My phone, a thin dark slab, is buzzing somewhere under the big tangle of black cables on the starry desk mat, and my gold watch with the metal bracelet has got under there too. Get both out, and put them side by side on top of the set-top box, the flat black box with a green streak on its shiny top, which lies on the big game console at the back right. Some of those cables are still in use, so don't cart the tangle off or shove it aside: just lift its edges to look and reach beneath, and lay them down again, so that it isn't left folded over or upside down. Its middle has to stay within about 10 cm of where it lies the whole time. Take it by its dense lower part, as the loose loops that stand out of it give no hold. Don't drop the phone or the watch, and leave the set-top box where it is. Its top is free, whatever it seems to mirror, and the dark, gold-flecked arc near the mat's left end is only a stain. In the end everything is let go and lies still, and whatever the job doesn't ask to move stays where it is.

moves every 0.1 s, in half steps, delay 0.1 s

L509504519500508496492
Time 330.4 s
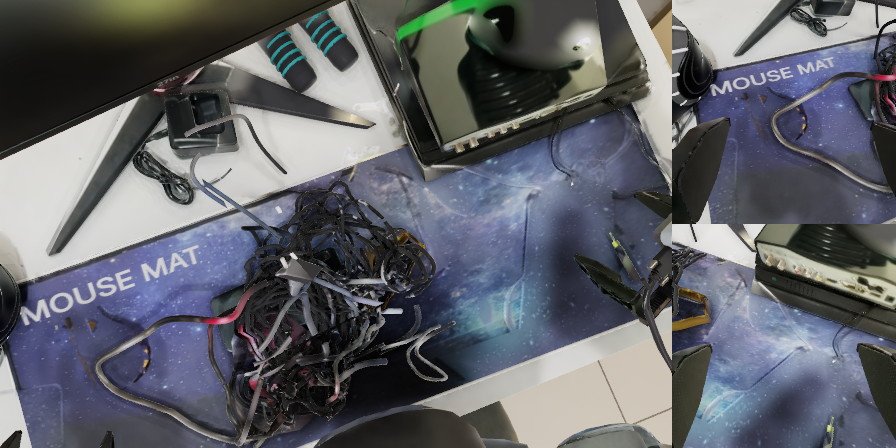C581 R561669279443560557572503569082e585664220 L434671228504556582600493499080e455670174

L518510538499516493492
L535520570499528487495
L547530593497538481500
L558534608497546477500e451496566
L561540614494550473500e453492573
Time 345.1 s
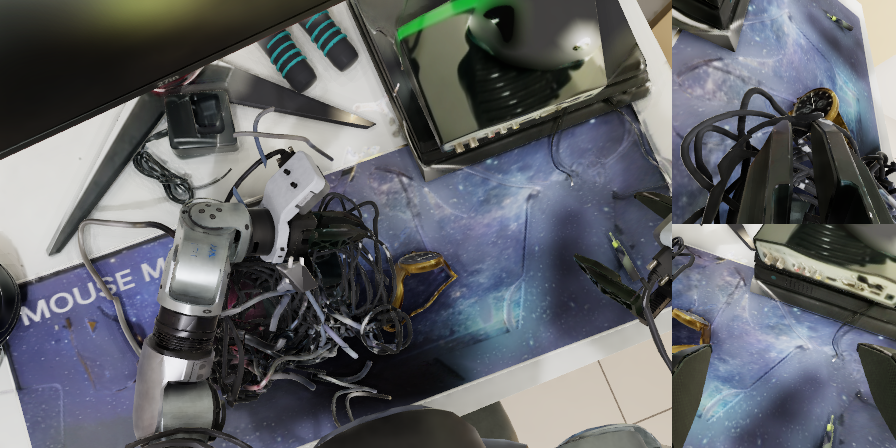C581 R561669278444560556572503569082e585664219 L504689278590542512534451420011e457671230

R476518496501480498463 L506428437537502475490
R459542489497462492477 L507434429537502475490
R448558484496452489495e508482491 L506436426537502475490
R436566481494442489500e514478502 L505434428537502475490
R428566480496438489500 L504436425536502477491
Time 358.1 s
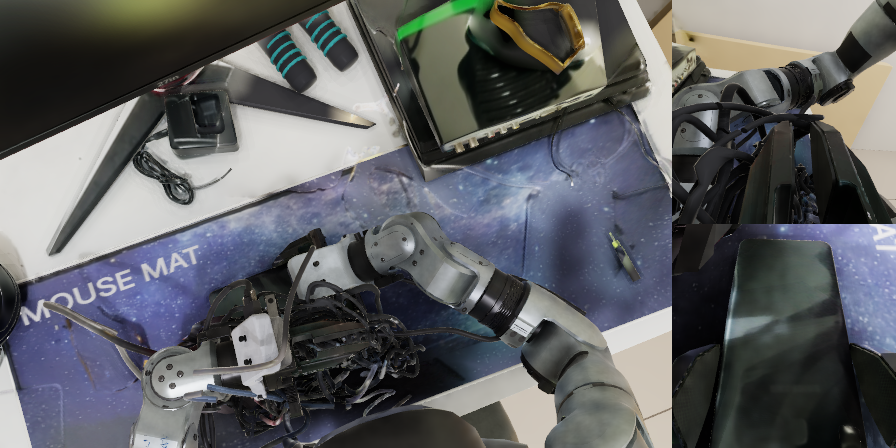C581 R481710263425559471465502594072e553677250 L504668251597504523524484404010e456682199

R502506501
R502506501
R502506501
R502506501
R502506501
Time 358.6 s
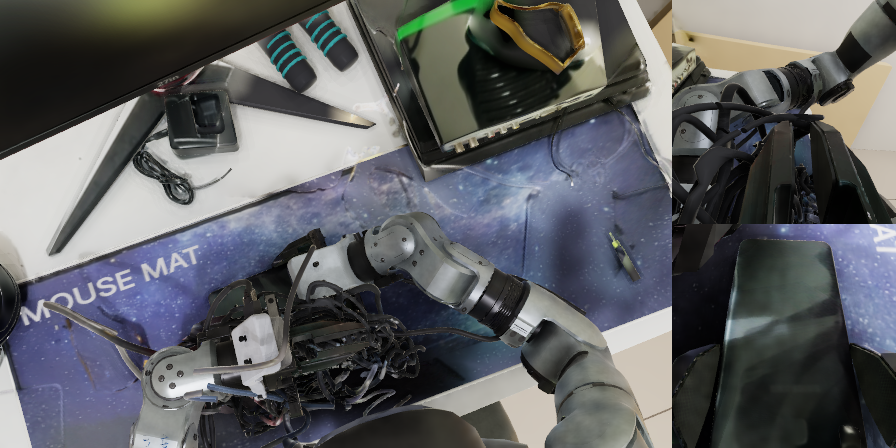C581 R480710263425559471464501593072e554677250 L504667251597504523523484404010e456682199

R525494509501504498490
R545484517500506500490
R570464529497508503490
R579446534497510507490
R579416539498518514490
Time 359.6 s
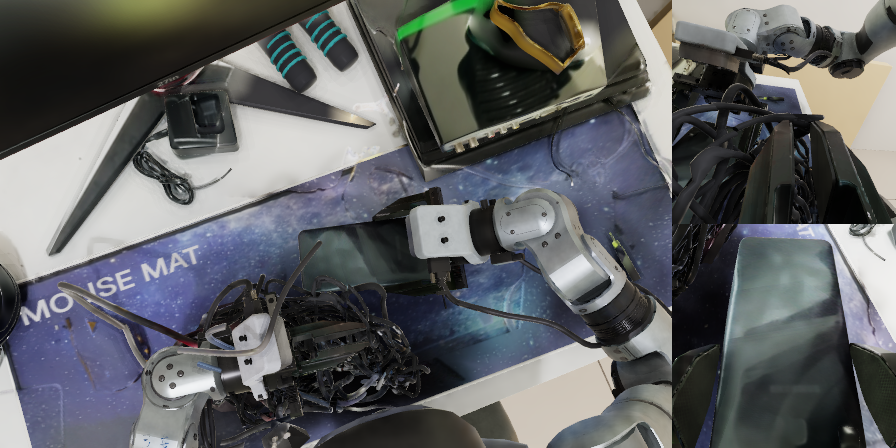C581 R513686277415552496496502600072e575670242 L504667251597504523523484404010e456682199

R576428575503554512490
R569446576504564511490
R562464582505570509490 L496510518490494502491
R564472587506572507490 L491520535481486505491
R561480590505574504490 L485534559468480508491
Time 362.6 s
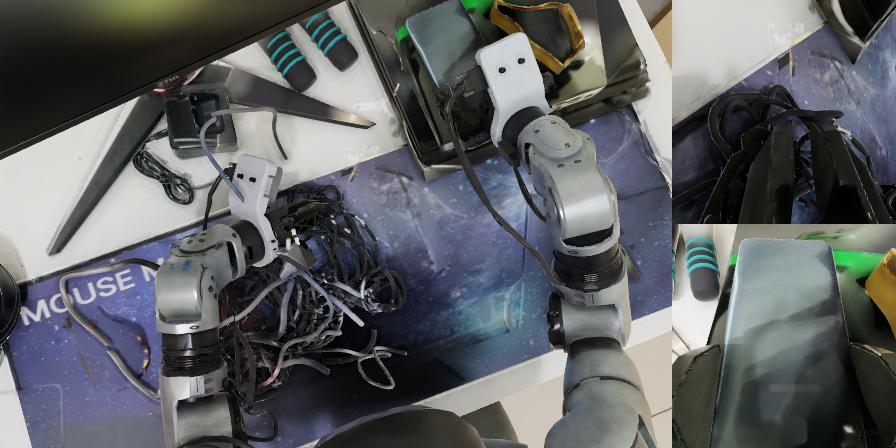C581 R530684323465561571590501544072e558671256 L493706290570555546571439465010e463677228

hold
hold
hold
R503500499500500500514 L499500502500500500540
R503500499500500500510 L499498502500500500540
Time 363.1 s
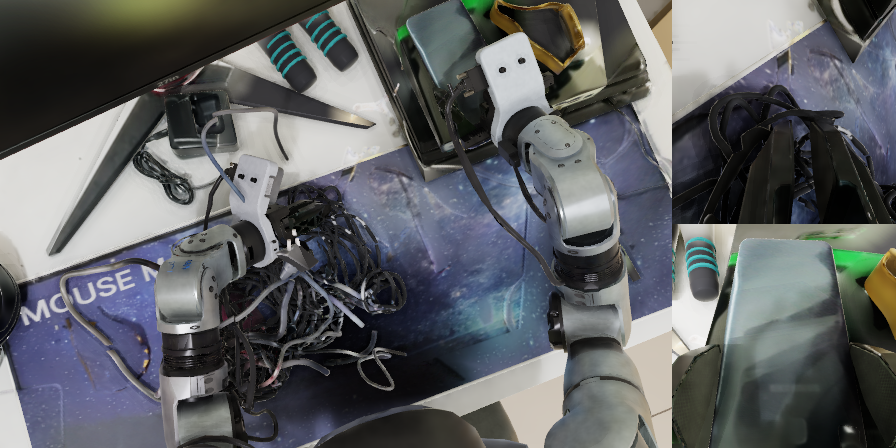C581 R531684323465561571590500544073e558671256 L494705289571555545570438465018e463677228

R501498498500500500508 L497500503502498501530
R495492502 L487508499498496504511
R497472497507498503500 L486512498496494505500
R500454489513498506500 L486512498496494505500
R507438479518494510500 L469506506496496505500
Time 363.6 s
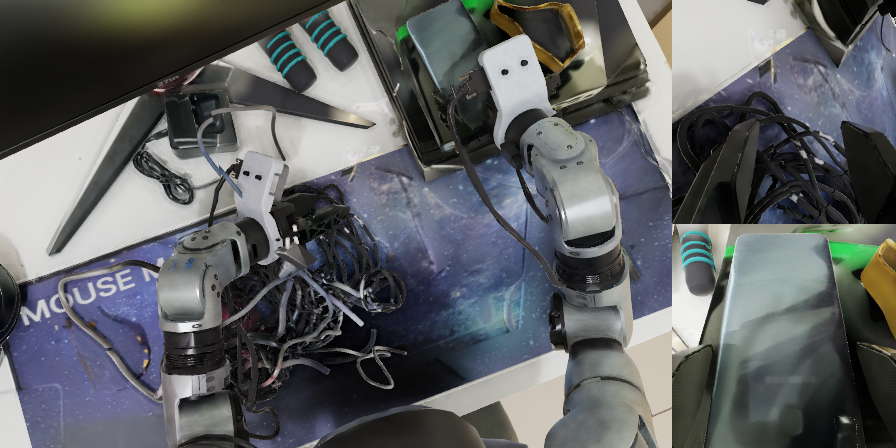C581 R533681322466559573590499543081e561671254 L495703290572553545569438463047e462675229

R514438469519488512500 L452500514497496503500
R524446456520476515500 L441494516
R531454444521464516500 L441490516
R527456448521462516500 L437470499507498505500
R519454456523466517500 L438448488516498507500
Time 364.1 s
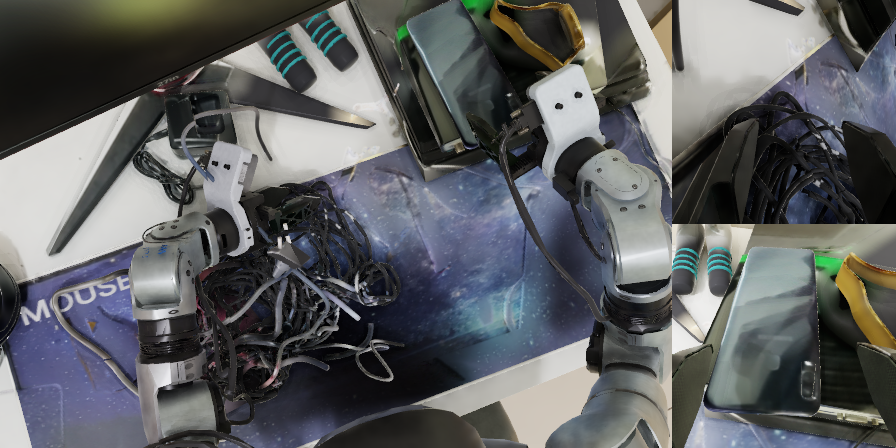C581 R540674311448548571581502558081e571671246 L482701291568557546573441466048e456672228

R511460470519474512500 L440426474526500509500
R511468479516482509500e528492466 L443414466530502507500
R504476491510490507500 L440412456532502507500
R500486496505494504500 L441416450532500507500
R498490499 L440422439531498509500
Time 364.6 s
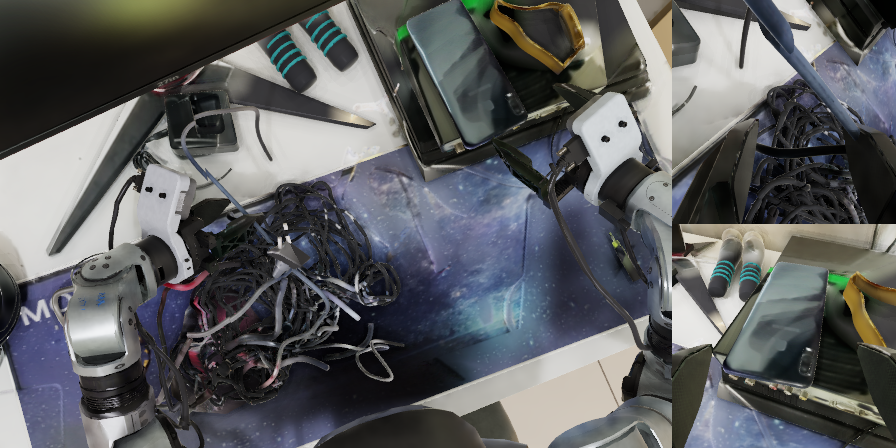C581 R542671308440541568575501566081e577670240 L469689283563554556577453457048e448671219

R500492500 L436424433532496512500
R498492499 L436428431531494514500
R499494497 L440430432531494514500
R500494500 L449438443529496513500
L454444451526496511500
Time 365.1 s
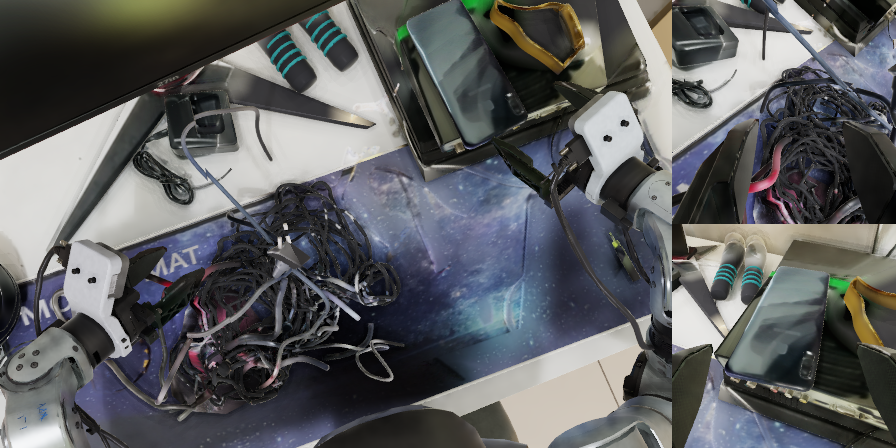C581 R542670308439540568575501566081e577670240 L455678267556549567583468454048e442669202

L466456468520498509500
L475466478515498506500
L485478489509500504500
L489486495505500502500
L493490497
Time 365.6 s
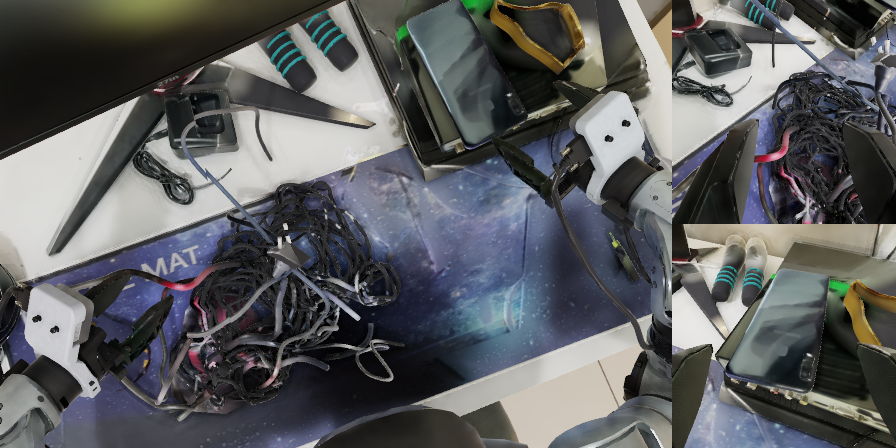C581 R542670308439540568574501567081e577670240 L451673263554545571584475452048e442668195

L492494499
L492494499
L493494497
L495496498
hold
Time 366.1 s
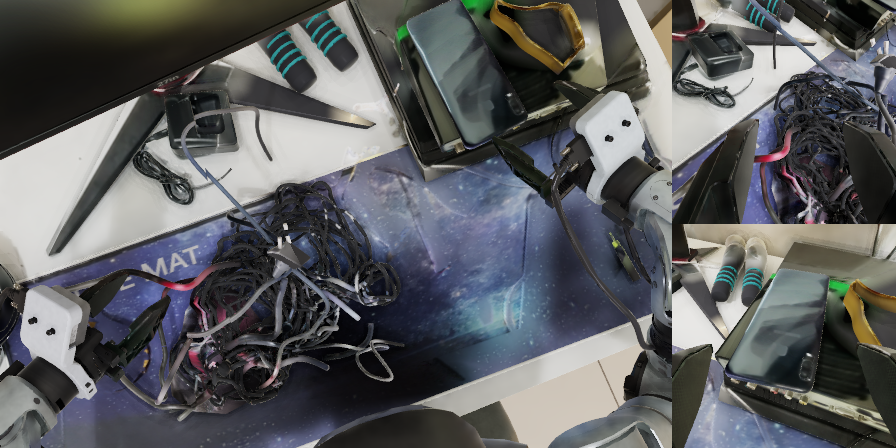C581 R542670308439540568575501567081e577670240 L450672262553545572585476453048e442667195

hold
hold
hold
hold
hold
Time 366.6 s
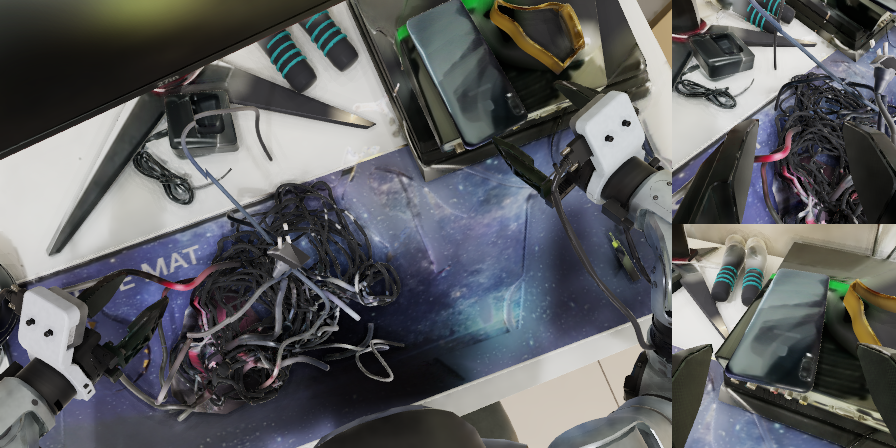C581 R542670308439540568575501567081e577670240 L450672262553545572585476453048e441667195

hold
hold
hold
hold
hold
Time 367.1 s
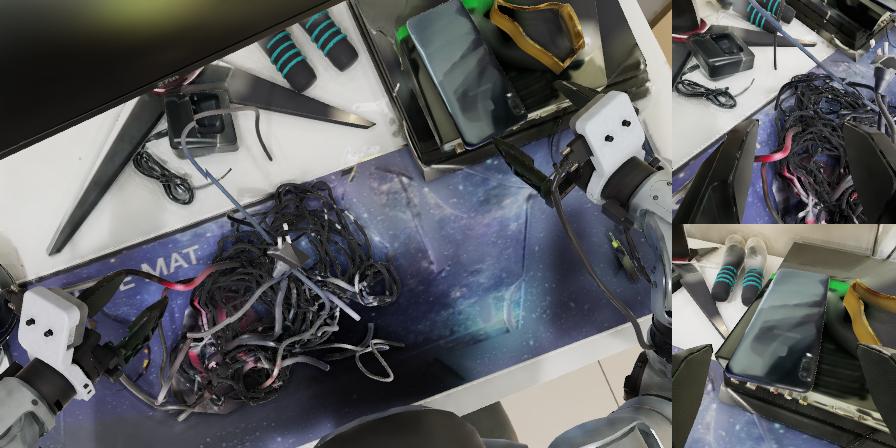C581 R542670308439540568575501567081e577670240 L450672262553545572585476453048e441667195

hold
hold
hold
hold
hold
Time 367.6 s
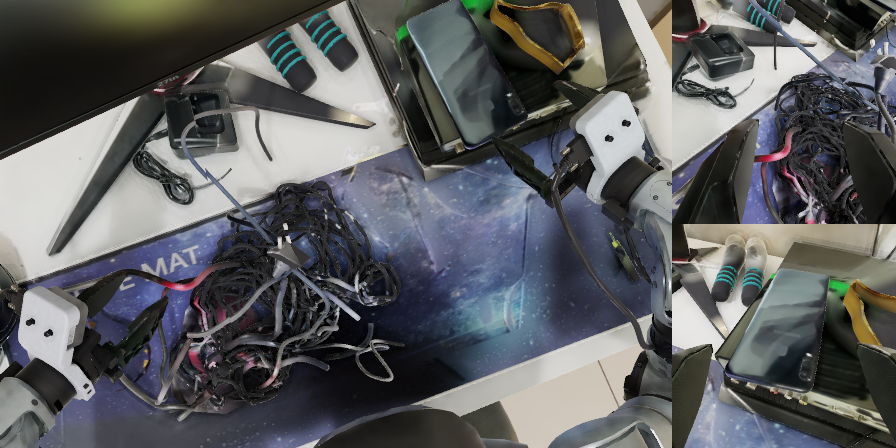C581 R542670308439540568575501567081e577670240 L450672262553545572585476453048e441667195

done
